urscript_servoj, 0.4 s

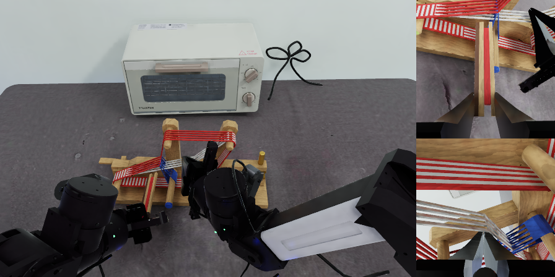R joints 50 117 57 53 24 110, 406 61 130, 90 42 -12, -24 24 -94, 0. L joints -32 64 34 -11 -6 -35, 285 140 109, 68 -32 -66, -6 -92 38, 21. Camera -38 32 606, 73 -3 -69, -3 -100 0
servoj([0.8698, 2.0455, 0.9952, 0.9232, 0.4157, 1.9274]) # right
rq_move(255) # right
servoj([-0.5636, 1.1186, 0.5951, -0.1924, -0.1039, -0.6033]) # left
rq_move(194) # left

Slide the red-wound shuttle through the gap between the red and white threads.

servoj([0.8672, 2.0511, 0.9947, 0.9129, 0.4065, 1.9267]) # right
rq_move(228) # left
